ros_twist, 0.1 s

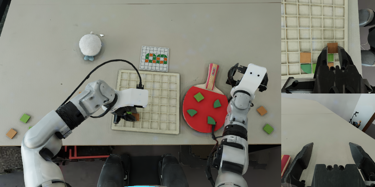R 420 -381 56, 85 -50 -17, -48 -87 14, 84. L 274 19 27, -16 -53 -83, -99 7 14, 24. Camera 89 3 678, 38 -1 -93, -2 -100 0

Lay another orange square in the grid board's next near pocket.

right_twist: {linear: {x: 0.000, y: 0.000, z: 0.000}, angular: {x: 0.00, y: 0.00, z: 0.00}}
right_gripper: {position: 0.084}
left_twist: {linear: {x: 0.000, y: 0.000, z: 0.000}, angular: {x: 0.00, y: 0.00, z: 0.00}}
left_gripper: {position: 0.012}
